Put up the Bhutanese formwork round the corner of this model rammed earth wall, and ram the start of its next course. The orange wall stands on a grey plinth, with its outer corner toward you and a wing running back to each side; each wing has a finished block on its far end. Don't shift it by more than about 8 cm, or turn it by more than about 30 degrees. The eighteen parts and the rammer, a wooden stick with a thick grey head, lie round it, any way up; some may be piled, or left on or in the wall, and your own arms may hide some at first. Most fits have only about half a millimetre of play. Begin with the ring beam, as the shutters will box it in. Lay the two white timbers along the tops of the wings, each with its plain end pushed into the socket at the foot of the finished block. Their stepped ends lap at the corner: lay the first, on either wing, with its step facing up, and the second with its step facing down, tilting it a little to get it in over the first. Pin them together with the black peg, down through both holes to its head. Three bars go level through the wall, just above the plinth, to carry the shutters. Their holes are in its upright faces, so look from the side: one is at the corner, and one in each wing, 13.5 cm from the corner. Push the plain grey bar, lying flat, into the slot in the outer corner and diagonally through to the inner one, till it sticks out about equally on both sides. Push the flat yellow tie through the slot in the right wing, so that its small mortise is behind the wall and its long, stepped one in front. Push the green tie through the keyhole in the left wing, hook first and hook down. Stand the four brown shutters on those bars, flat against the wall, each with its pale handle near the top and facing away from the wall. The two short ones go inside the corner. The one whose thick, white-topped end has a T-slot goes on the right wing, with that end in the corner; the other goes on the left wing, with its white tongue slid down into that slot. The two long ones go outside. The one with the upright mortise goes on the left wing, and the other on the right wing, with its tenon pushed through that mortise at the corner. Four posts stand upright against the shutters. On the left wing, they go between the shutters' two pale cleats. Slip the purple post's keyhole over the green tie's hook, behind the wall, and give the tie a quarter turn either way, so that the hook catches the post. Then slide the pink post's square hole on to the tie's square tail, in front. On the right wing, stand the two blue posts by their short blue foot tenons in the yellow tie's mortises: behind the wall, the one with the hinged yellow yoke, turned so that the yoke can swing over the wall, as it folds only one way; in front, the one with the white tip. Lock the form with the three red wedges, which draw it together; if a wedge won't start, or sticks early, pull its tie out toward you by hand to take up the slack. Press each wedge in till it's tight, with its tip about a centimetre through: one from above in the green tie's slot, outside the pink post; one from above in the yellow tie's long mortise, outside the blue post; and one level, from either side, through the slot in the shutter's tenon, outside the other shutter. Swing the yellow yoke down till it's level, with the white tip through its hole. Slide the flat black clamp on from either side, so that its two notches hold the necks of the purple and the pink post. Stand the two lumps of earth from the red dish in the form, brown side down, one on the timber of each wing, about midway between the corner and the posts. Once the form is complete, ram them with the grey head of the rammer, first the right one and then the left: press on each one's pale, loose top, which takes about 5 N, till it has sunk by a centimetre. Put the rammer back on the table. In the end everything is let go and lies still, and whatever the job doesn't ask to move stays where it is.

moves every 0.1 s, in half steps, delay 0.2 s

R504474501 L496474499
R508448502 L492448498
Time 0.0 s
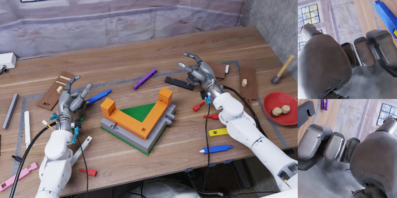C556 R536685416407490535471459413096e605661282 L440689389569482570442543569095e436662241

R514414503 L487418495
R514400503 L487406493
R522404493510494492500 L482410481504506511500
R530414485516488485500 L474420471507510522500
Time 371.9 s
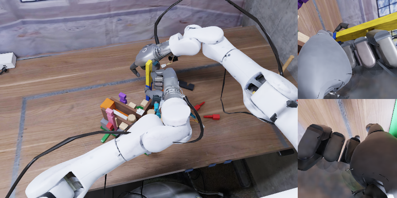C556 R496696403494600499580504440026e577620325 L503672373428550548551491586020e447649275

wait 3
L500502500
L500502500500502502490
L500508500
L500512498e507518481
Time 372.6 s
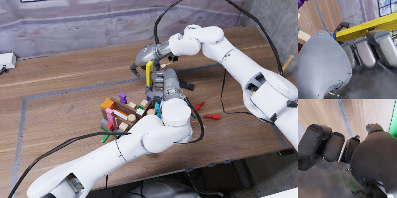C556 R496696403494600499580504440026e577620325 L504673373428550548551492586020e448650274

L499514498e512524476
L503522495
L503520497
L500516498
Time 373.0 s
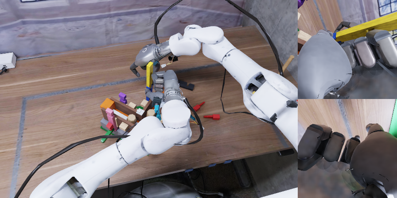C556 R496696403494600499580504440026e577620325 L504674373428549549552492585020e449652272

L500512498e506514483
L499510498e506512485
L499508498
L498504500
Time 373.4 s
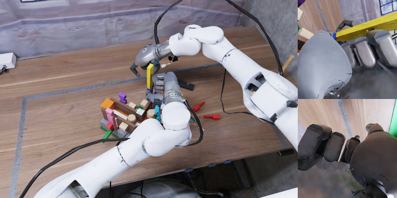C556 R496696403494600499580504440026e577620325 L504676373428549549552492585020e450654271

hold
hold
L500508500
L500514500500502500490
L498512500
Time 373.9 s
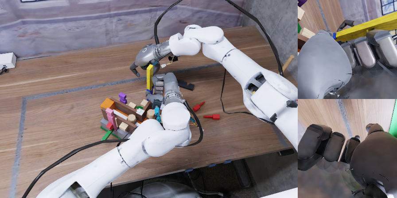C556 R496696403494600499580504440026e577620325 L504677373428550548552492585020e451655270

L499518498e509516479
L501518496e514520475
L501518496
L503514495
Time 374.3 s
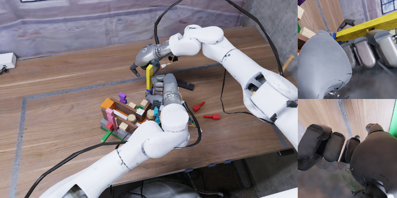C556 R496696403494600499580504440026e577620325 L504679373428549550553492585020e451656268

L506512493
L508510494e512512484
L507508496e509512486
L505508495
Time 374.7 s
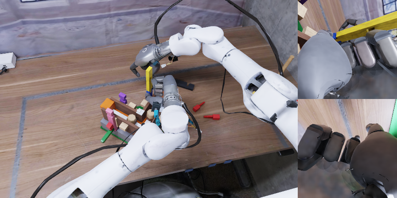C556 R496696403494600499580504440026e577620325 L504680373428549549552492585020e452658266

L503506495
L503504497
L503504497
L503504497
L503504497
L503504497
L503502497
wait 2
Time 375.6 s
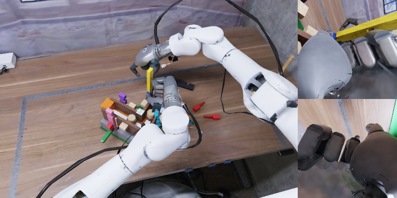C556 R496696403494600499580504440026e577620325 L504681373428549549552492585020e454659265

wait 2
L500500500500500500509
L498500501
L498500501500500500514
L498500501500500500509e504506493
Le504506493
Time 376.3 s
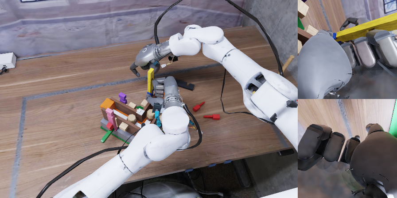C556 R496696403494600499580504440026e577620325 L505681372428550549553492585021e454659265

L499492506
L499492506
L499490504502500500516
L500490502502500500516
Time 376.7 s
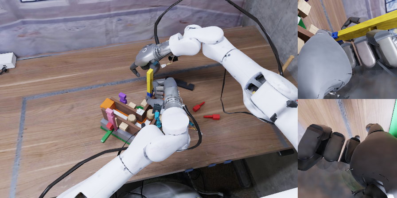C556 R496696403494600499580504440026e577620325 L505682372428550549553493585025e454660264

L505482497500500500507
L510476492e523510489
L519466490e534514487
L526470484
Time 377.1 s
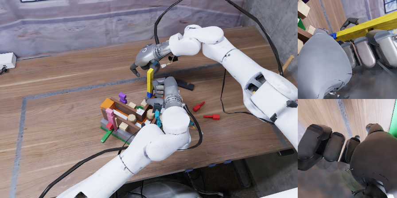C556 R496696403494600499580504440026e577620325 L505680372428549549553493585038e455660264

L526470484
L524466485
L514478491e528510486
L506488499e520510484
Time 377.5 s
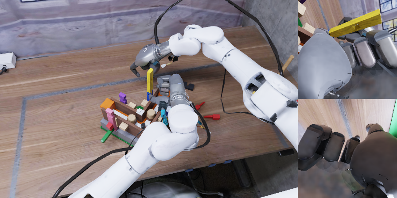C556 R496696403494600499580504440026e577620325 L509674369428550549552493585038e461661263

L503504497
hold
hold
hold
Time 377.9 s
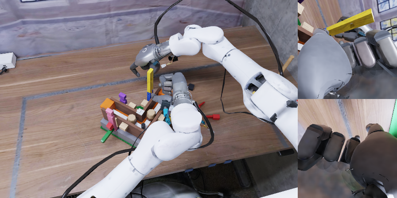C556 R496696403494600499580504440026e577620325 L510672368428550549553492585038e463662262

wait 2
L492484484505504495500
L483468469510506492500
L479464466518508486493
L486468472523512481493e454522424
L487476476525512481500e454520417
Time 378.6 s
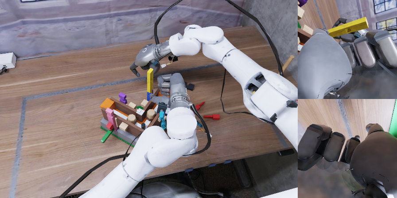C556 R496696403494600499580504440026e577620325 L509667365432550554555485582038e459663257

L491486475523510479500
L492488482525510479500
L493488486526510477500
L494492488526508477500
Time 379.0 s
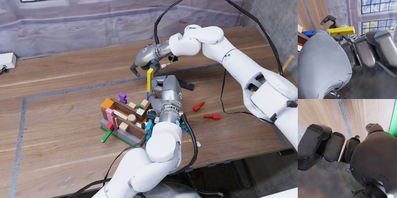C556 R496696403494600499580504440026e577620325 L508659362445547569557461572034e450666244

L496492489526508477500
L498498491522508476500
L497498493522508476500
L497492497520508474500
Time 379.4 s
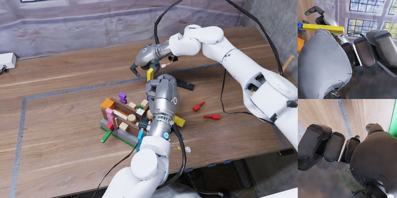C556 R496696403494600499580504440026e577620325 L508654361458540582553437557034e444666233

L496492499517508471500
L495488503509508469500
L497486505504508466500
L496478507496508466500
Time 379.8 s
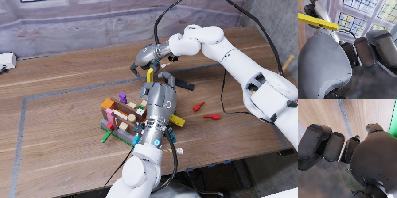C556 R496696403494600499580504440026e577620325 L509651360472535590542420544034e443666227

L496480507487510468500
L496474507482510473500
L496472507479510477500
L494472509476510480500
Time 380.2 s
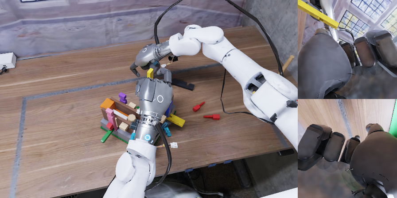C556 R496696403494600499580504440026e577620325 L509649361488546588525416548034e443666227

L492474508473510483500
L491472510473512485500
L491470512473512485500
L487470513475510486500
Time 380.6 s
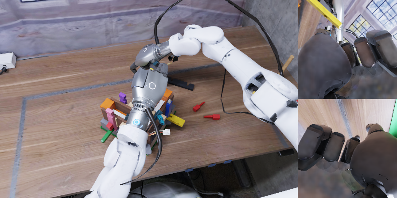C556 R496696403494600499580504440026e577620325 L509647362504565576517425564034e438664232

L487472513474512488500
L488476516474512488500
L483476519474512488500
L485480519472512487500
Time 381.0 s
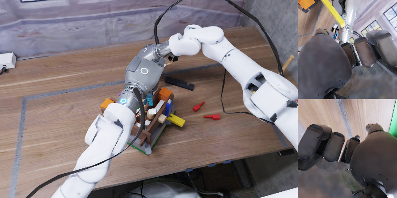C556 R496696403494600499580504440026e577620325 L509645363519579558516439578034e434661241

L483480521474512490500
R500474500 L483480521474514488500
R499450498502498500500 L483482521472514487500
R496428501503496503500 L480486522474512488500
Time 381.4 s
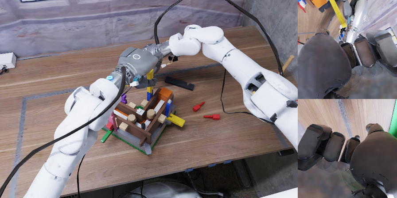C556 R496695403495600499580503440026e577620325 L508643364533587537520456587034e432656251

R499426498503494503500 L485486521478512489500
R500436500503496503500 L488490518483508492500
R500434500505496503500 L488492516485508492500
R500430498505494503500 L491494512482510490500e488470532
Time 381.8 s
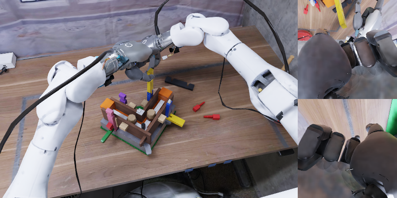C556 R496683402494600500582505442026e581619326 L506642367543589516526470592034e430650260

R498424500505492503500 L488494516482510490500e488468534
R498424500507492504500 L486498515481510492500
R499420498507492504500 L488500516482510490500
R501424496508492502500 L490498516482510490500
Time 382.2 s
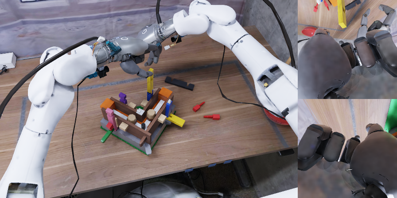C556 R495669401492600503584508446026e584617327 L505641368551586501531480593034e429646266

R500424498510492502500 L489500514482512488500e492464533
R499422498510492502500 L488500516482512488500e490460535
R500424498510492502500 L483506519482508490500
R499422496512490503500 L483506521482510488500
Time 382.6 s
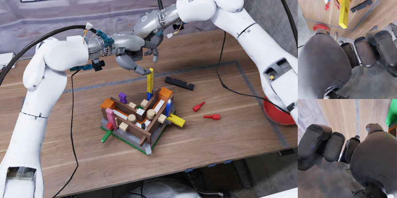C556 R495655401490599507587512451026e587612328 L504641370558580485538489592034e429641273

R501422496514490501500 L485506519483510486500
R499428496514490501500 L483508521482508488500e505458538
R500456498510494500500 L491502514489506493500e494464525
R501464496511494498500 L481514520491504496500
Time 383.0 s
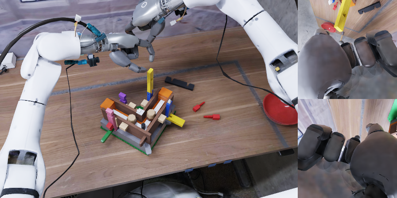C556 R495640400488598514589517458026e588608329 L501643372564571471544496590034e431635280

R503466495513492499500 L477516521490506491500
R501460496515492499500 L478520522488504491500
R502472499511496498500 L488510518493502494500e515462532
R500490498506498499500 L491506514497502497500e507464524
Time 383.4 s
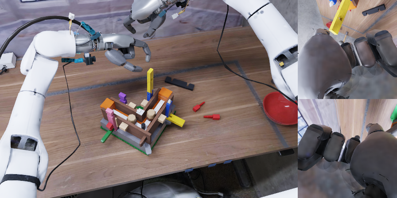C556 R495633399488597521591519464026e589605330 L498646375567565463548500588034e433628286

R502504500 L485512511
R502510500502498499500 L485512511498500500500
R502510499 L489508510
R502510499504498501500 L492508508
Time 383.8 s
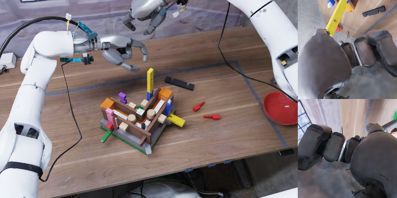C556 R495631398488596525592520467026e590605329 L495648378568562461549501587034e436623291

R502510500 L492506508498500500500
R502510499 L494504509e537454535
R500504498 L497500505e527464525
L497500503e515476516
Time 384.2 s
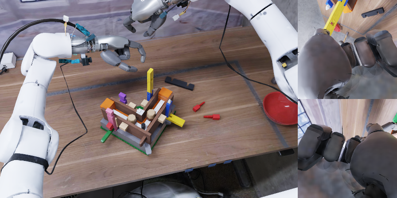C556 R495633398487595527592521468026e591606329 L494650379569561460549501587034e439619294

Le514482511
L496502501e514484511
L496498501e512488509
L496498501e512488509
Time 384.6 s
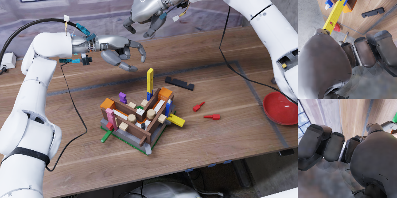C556 R495633398487595527592521468026e591606329 L494651379569561460549502587034e441617296

Le514488509
Le516488510
Le516488510
Le516488510
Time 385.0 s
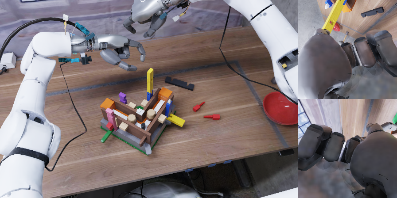C556 R495633398487595527592521468026e591606329 L493650380569561460549502587034e441616296

Le516488510
Le516488512
Le516488512
L514522491e499516494
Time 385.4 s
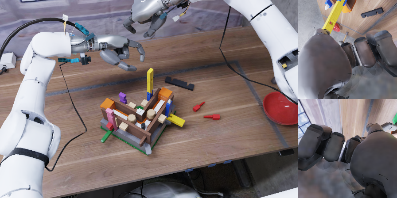C556 R495633398487595527592521468026e591606329 L493650379569561460549502587034e440617295

L526544484e490536481
L528560476e489540477
L522558476e494532482
L517544481
L513534487
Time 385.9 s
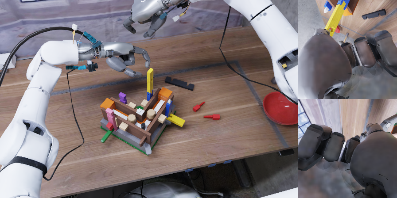C556 R495633398487595527592521468026e591606329 L498657377569561461549501587034e438623292

L513528489
L511522490
L506518493
L505516495
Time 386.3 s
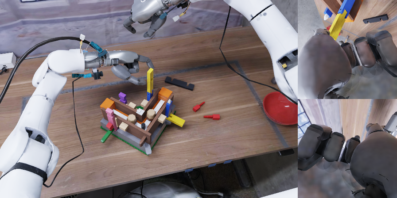C556 R495633398487595527592521468026e591606329 L501663375568561460549502587034e438627290

L505514495
L508514494
L503510497
L500506498498500500489e501494504
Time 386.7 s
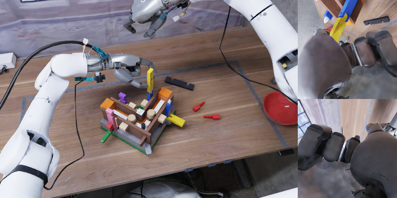C556 R495633398487595527592521468026e591606329 L503666374569561460549502587034e438628289

L502502500498500500489
L498502500500500502475
L496498501502500500479
L496498501502500500484
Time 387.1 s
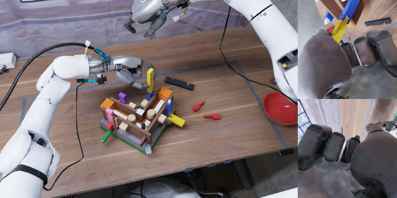C556 R495633398487595527592521468026e591606329 L504667373569560459550503587021e438628289

L496500501500498500484
L498500501500498500484
hold
L500500500501500502490
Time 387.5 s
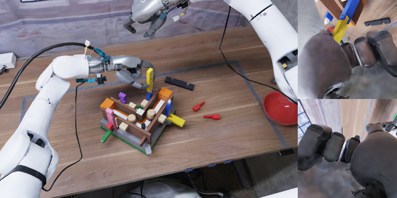C556 R495633398487595527592521468026e591606329 L503667373569560460549502587020e437628288

L500500498503500505490
L503500497503500505490
L503502497505500505490
L503502497505500505490
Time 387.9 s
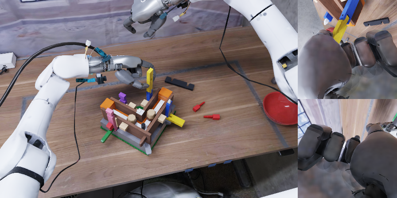C556 R495633398487595527592521468026e591606329 L503667373568562460549502587020e436629287

L503502497505500505490
L503502497
hold
hold
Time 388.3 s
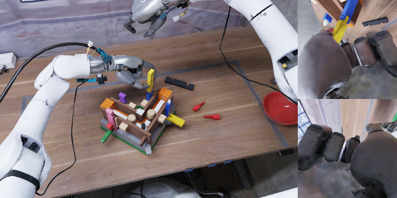C556 R495633398487595527592521468026e591606329 L504667372566565462549501587020e433629286

hold
hold
hold
hold
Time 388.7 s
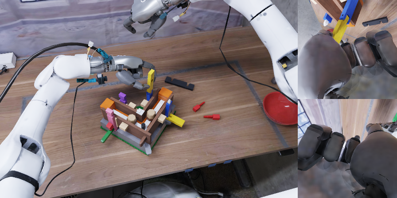C556 R495633398487595527592521468026e591606329 L504667372566566463549501587020e433629285

L502502499504500509490
L507502496508500516490
L511502490511502521490
L513504489514502526490
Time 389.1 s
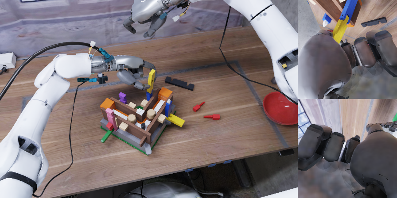C556 R495633398487595527592521468026e591606329 L505668372563569464549501587020e431629284

L513504487516500526490
L513504487516500526490
L513506487516502526490
L515508487516502526490
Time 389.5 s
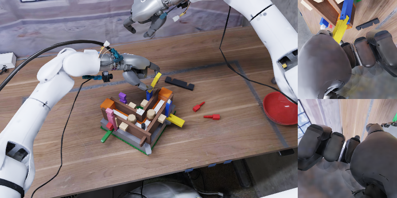C556 R495633398487595527592521468026e591606329 L507668371549582472548501588020e425628280

L513508487516500526490
L513508487516500526490
L515510487514502526490
L515510487514502526490
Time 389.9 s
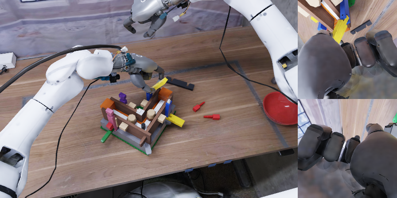C556 R495633398487595527592521468026e591606329 L509669370532593483548499588020e422628278

L513510489516500526490
L515512487514502526490
L515512487514502526490
L515512487514502526490
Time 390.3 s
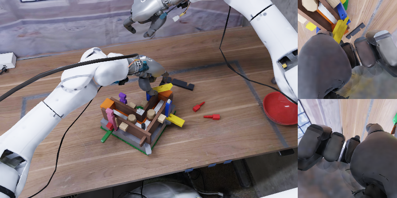C556 R495633398487595527592521468026e591606329 L511671368514599495548498588020e422628278

L515514487514502526490
L515514489514502526490
L513508489508502516490
L512508491507502514490
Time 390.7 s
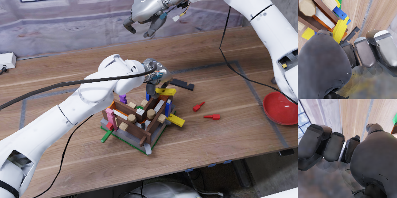C556 R495633398487595527592521468026e591606329 L513674367495600506548497587020e424628279

L507512496512500519490
L510512492512500519490
L512510491508502516490
L508506494504502509490
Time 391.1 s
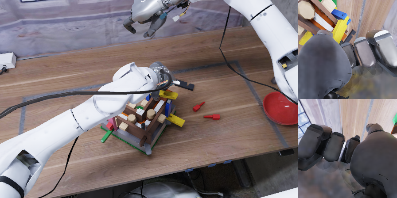C556 R495633398487595527592521468026e591606329 L514676367482597514549496587020e427629281

L505502495
hold
hold
hold
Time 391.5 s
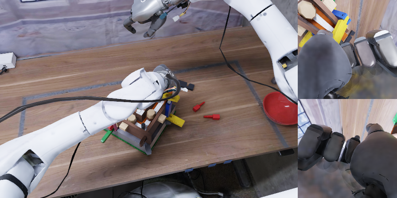C556 R495633398487595527592521468026e591606329 L515677366477596517549496587020e429630282

L502502499
L505504497501500504490
L505504497503500505490
L507504497503500505490
L505504497
L505504497501500504490e502488509
L505504497503500505490e500484510
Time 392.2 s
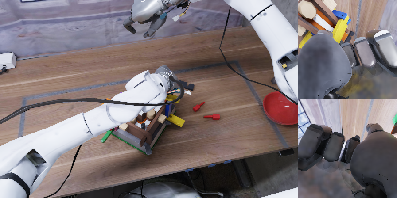C556 R495633398487595527592521468026e591606329 L516677366474595519549496587020e430630283

L503504497
L502504499501502504490
L502502499
hold
